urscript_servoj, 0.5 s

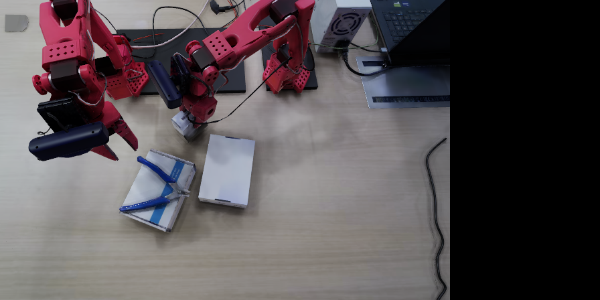R joints -15 -18 15 76 114, 195 -139 104, 28 6 -96, 57 -81 12, 30. L joints 62 8 6 62 -73, 112 -29 56, 13 -20 -97, 73 68 -5, 29. Camera 347 28 511, -34 2 -94, 3 100 1
servoj([-0.2570, -0.3076, 0.2549, 1.3236, 1.9980]) # right
rq_move(188) # right
servoj([1.0776, 0.1426, 0.1003, 1.0847, -1.2720]) # left
rq_move(190) # left

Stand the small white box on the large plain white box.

servoj([1.0766, 0.1113, -0.0730, 1.2506, -1.2648]) # left
rq_move(203) # left
